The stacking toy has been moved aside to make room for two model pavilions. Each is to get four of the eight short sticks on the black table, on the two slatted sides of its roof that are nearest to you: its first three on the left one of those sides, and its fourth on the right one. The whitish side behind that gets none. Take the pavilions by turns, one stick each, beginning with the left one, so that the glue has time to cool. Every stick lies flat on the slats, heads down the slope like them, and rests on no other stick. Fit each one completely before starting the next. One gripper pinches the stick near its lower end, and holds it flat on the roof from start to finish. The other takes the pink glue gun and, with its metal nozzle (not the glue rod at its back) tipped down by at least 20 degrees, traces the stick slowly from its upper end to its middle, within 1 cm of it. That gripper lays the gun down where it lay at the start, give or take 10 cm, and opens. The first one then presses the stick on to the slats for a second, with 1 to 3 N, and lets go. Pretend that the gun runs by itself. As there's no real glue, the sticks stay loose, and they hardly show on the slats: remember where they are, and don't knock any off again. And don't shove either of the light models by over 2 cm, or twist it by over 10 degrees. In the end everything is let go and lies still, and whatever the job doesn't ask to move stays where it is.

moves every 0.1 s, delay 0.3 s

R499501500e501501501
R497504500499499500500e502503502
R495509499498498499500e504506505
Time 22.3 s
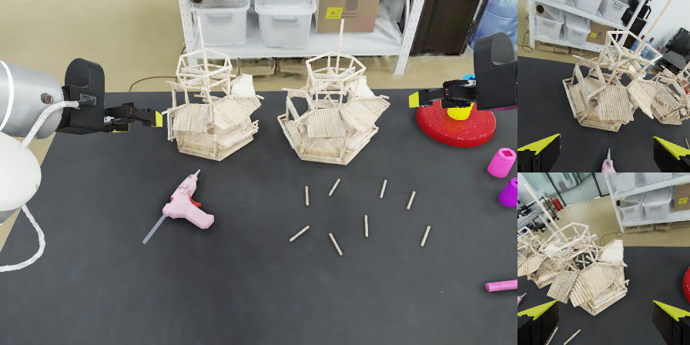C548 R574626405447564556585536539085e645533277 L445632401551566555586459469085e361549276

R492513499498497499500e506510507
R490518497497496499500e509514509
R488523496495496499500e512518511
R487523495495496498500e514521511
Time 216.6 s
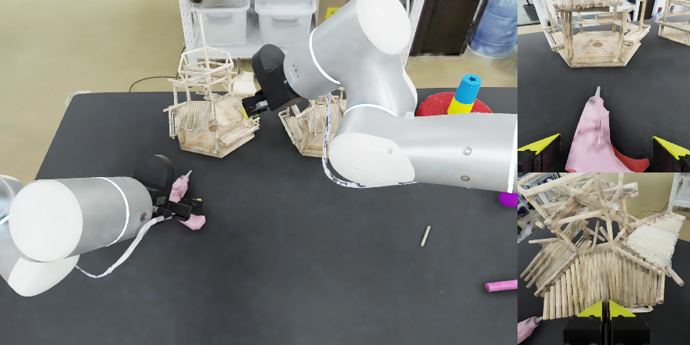C548 R491647422444576534574527562003e622592322 L457670387525571566594500465085e418542302

R497497499497498498500
R498498499
R498498499
hold
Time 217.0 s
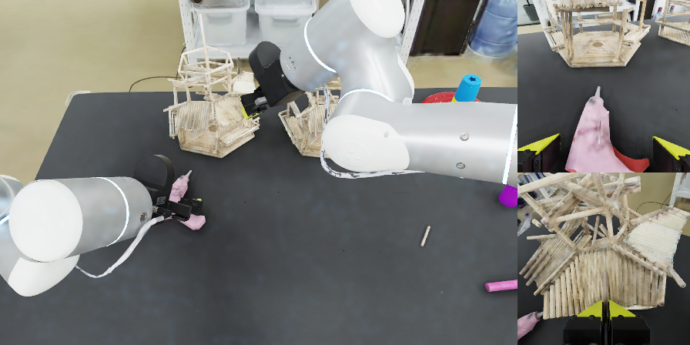C548 R491647422447579529574527562003e620591323 L457670387525571566594500465085e418542302

hold
hold
hold
hold
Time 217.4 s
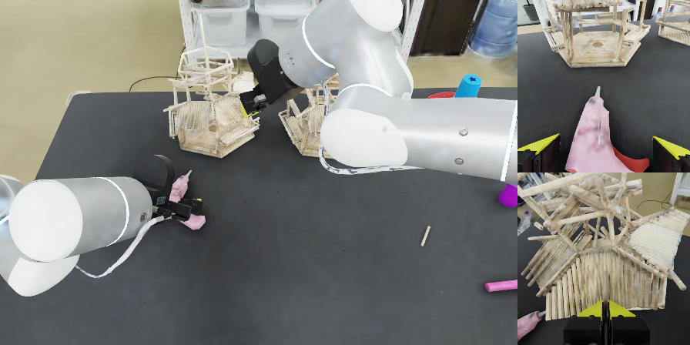C548 R490646422447580529574527562003e619590323 L457670387525571566594500465085e418542302

hold
R499500500500500500514
R499499499500500500507
hold
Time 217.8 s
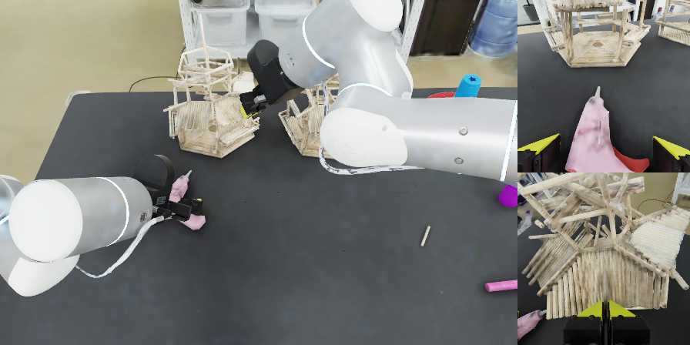C548 R490646422447580528573527562003e619590323 L457670387525571566594500465085e418542302

R499499499
R503494497
R507490494
R517489485
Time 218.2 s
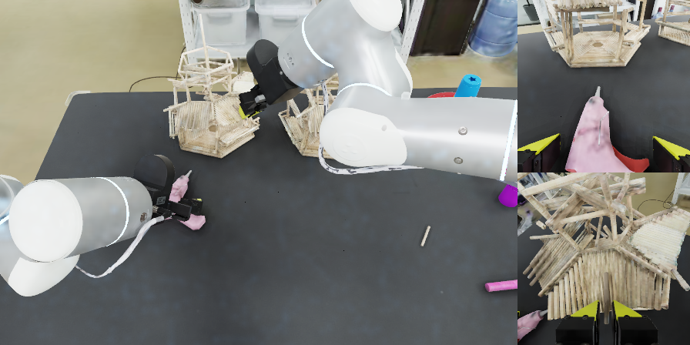C548 R490646422447580528573527562011e619590323 L457670387525571566594500465085e418542302

R526492478500499500500
R524497482
R526499482501493501500
R528500479503486502500
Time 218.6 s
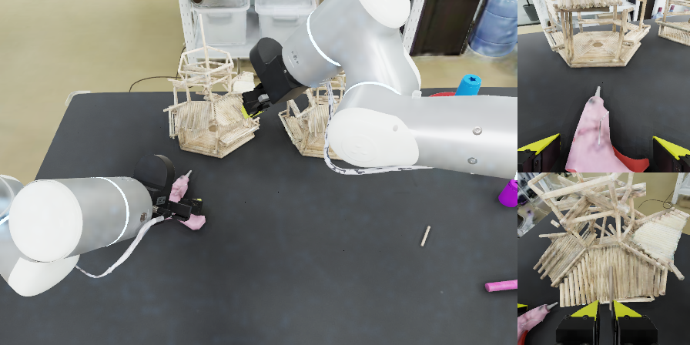C548 R493643418447580528573527563011e623588321 L457670387525571566594500465085e418542302

R524500484501490503500
R526500486500490503500
R527501481502485503500
R531499480502484504500
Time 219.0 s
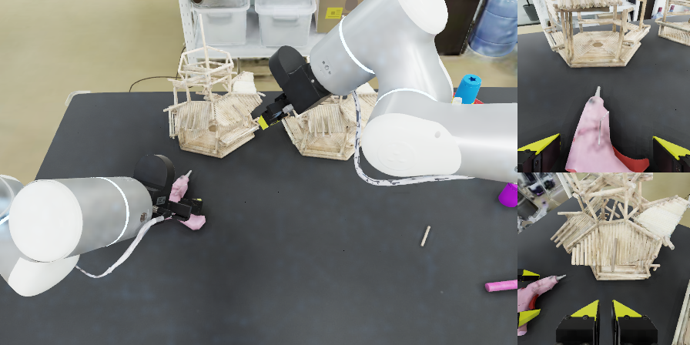C548 R502643410442579522564526572011e635589317 L457670387525571566594500465085e418542302

R533500480502484504500
R533499481502484504500
R532499482502483503500
R532500484502484503513e522509486
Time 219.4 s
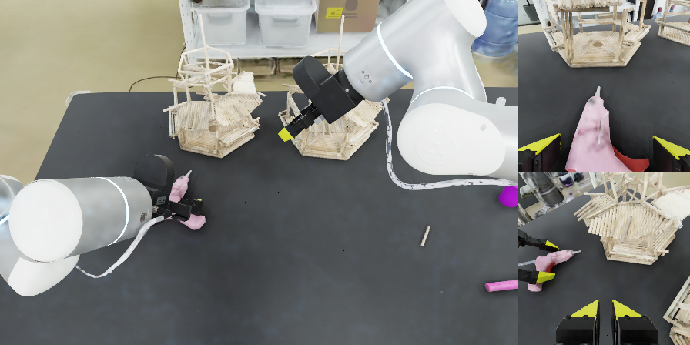C548 R511644402436576511544525586011e646593312 L457670387525571566594500465085e418542302

R532501487502484504513
R534504489502484504508
R534505491502485504500
R533505491502485503500
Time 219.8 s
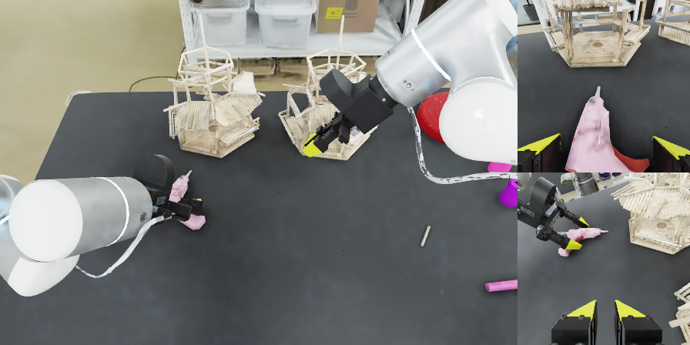C548 R522646393433574495518523596019e655598307 L457670387525571566594500465085e418542302

R531506490502484503500
R531506491502484503500
R531507491502484503500
R531507491502485503500
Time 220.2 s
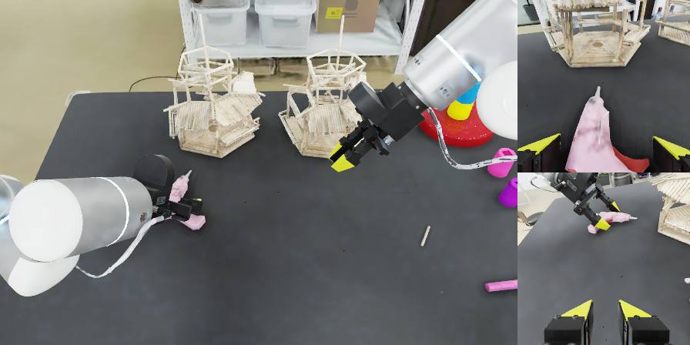C548 R535649387433572480491519598023e660602303 L457670387525571566594500465085e418542302

R530508491502485503500
R531508490503484503500
R530508490502484503500
R530508490502484503500
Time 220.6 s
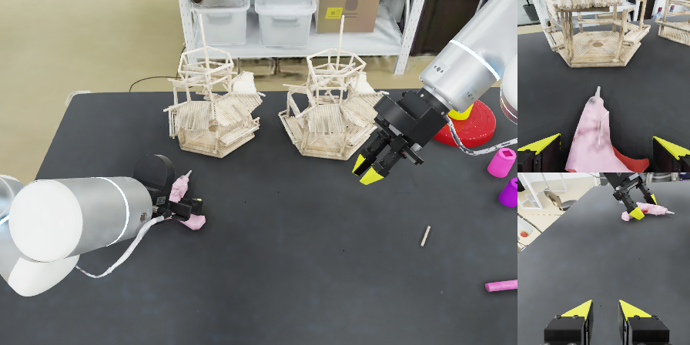C548 R546652381438571466465514593023e662604302 L457670387525571566594500465085e418542302

R530508490502484503500
R530509489502484502500
R529509490503483502500
R529509490503483502500
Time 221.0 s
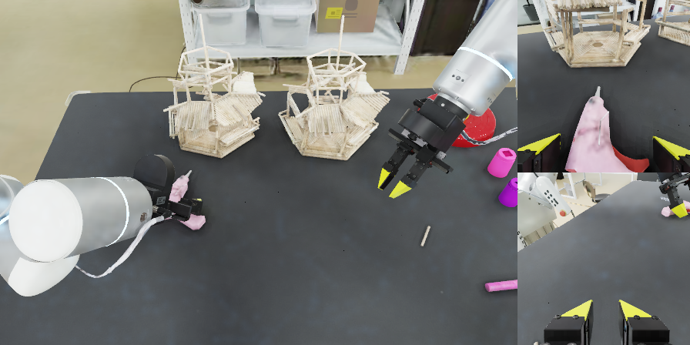C548 R558656376446570453441508580023e662606301 L457670387525571566594500465085e418542302

R526507490502485502500
R517504494501491501500
R512507497501494501500
R511510496501494501500
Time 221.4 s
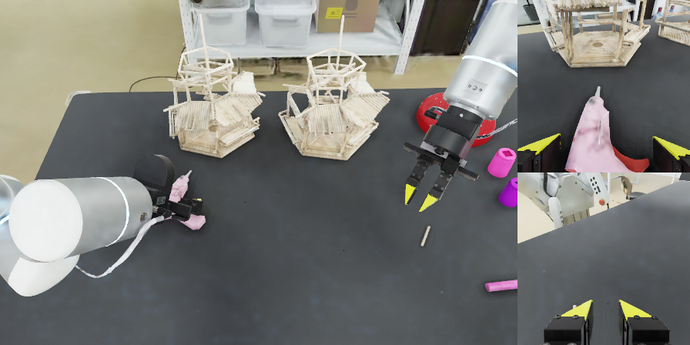C548 R570659370457570443422503562023e662606302 L457670387525571566594500465085e418542302

R510511495501495500500
R509511496501495500500
R507508496500496500500
R503508497
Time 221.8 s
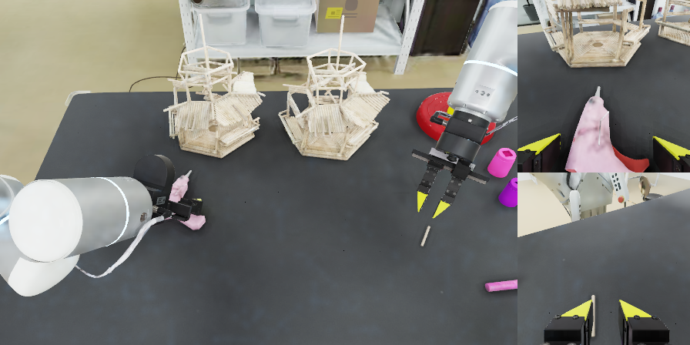C548 R575662368462571440416500554023e662606302 L457670387525571566594500465085e418542302

R502509499
R502509500
R502509499
R502509499
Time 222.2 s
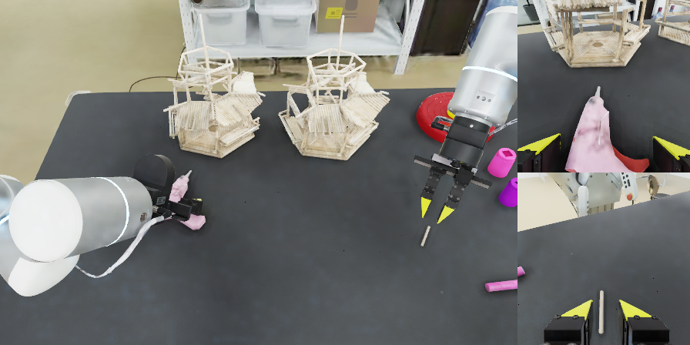C548 R577664367465571439413500550023e662607302 L457670387525571566594500465085e418542302

R502508499
R501506499
R500504499
R500503499
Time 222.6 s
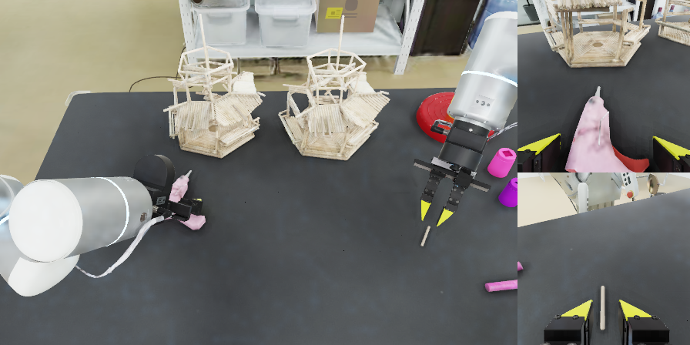C548 R578666367464571439413500550023e662608301 L457670387525571566594500465085e418542302

hold
hold
hold
hold
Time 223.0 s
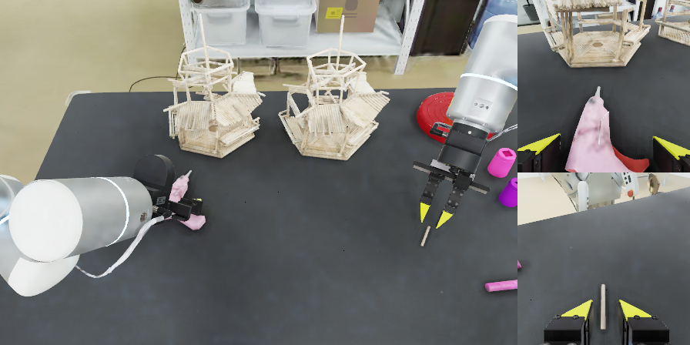C548 R577668367465571439413500550023e662608301 L457670387525571566594500465085e418542302

R501503501500499500495
R502505501500499500495
R502506501500500500495
R501504501500500500495
R501504500
R501505500
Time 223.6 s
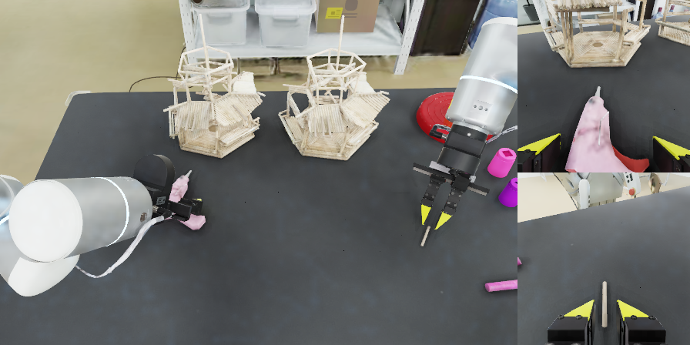C548 R578669367465571439413500549019e662609301 L457670387525571566594500465085e418542302

R501505500
R500504500
R500502500500500500495
R500501500500500500495
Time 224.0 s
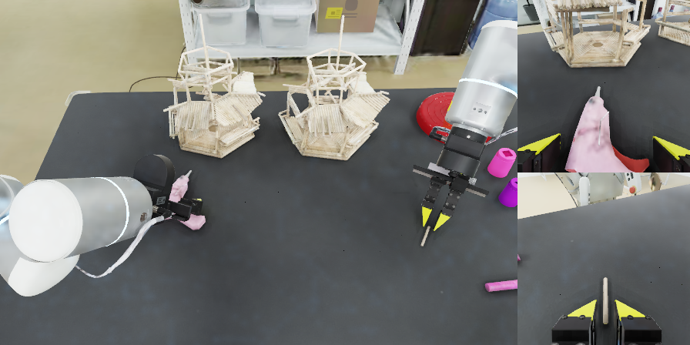C548 R578671367465571439413500549015e662610301 L457670387525571566594500465085e418542302

R500501500500500500495
R501501500500500500495
R501501499500500500495
R501501499500500500495
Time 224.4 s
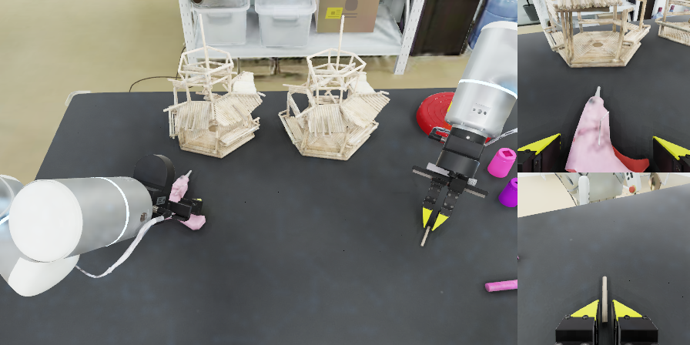C548 R578671368465571439413500549010e662610301 L457670387525571566594500465085e418542302

hold
hold
hold
R501501500499500500508
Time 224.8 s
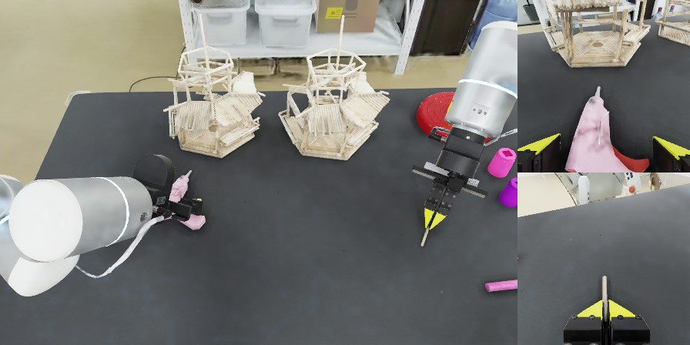C548 R578671368465571439413499549003e662610301 L457670387525571566594500465085e418542302

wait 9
R500494502
R499486505500501499500
R496477513498507500500
R494471519496512500500
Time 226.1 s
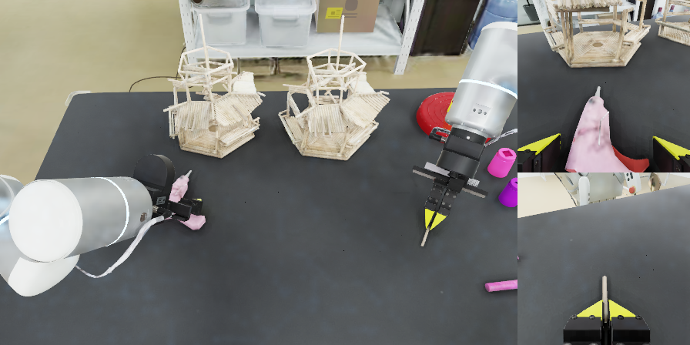C548 R578671367465571438413500549003e662610302 L457670387525571566594500465085e418542302

R496476522495516501500
R496481522495518501500
R497486520494518501500
R498488519494518501500
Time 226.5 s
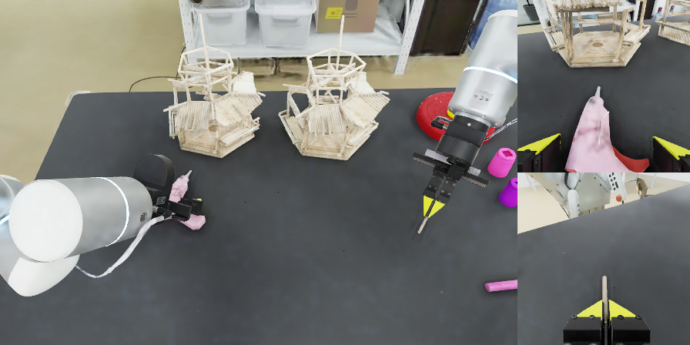C548 R576664371459568439419503559003e661608303 L457670387525571566594500465085e418542302

R498488519494518501500
R499487518494518501500
R498487519494518500500
R498488518494518500500
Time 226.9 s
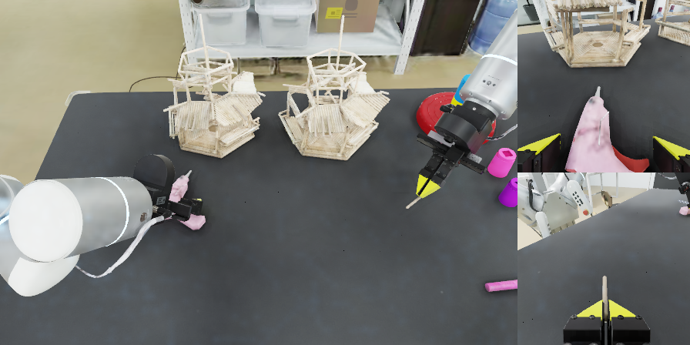C548 R574659379443562446437509577003e662608302 L457670387525571566594500465085e418542302

R497488516494517501500
R497488515494517501500
R498488516494517501500
R497487515494517501500
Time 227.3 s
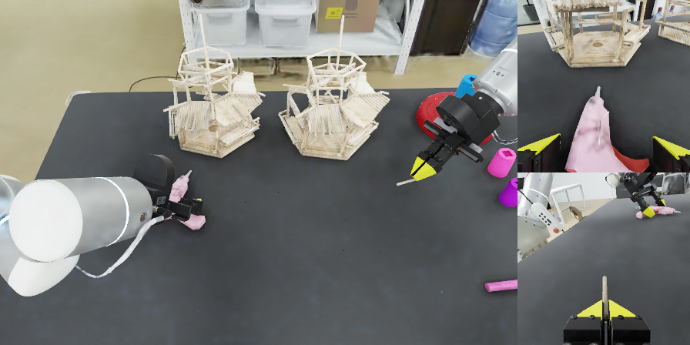C548 R572655387430557457459518590003e665608299 L457670387525571566594500465085e418542302

R497488515494517500500
R497488514494516500500
R496488514494516500500
R496489514494517500500
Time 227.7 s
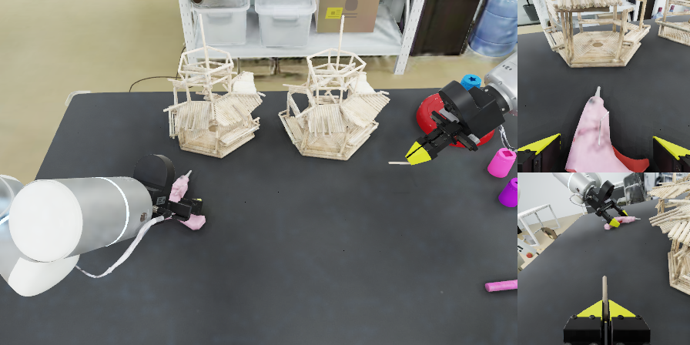C548 R570651394420553471484527595003e668608296 L457670387525571566594500465085e418542302

R496490513494517500500
R496491512494516500500
R495491512494516500500
R495491513494516500500
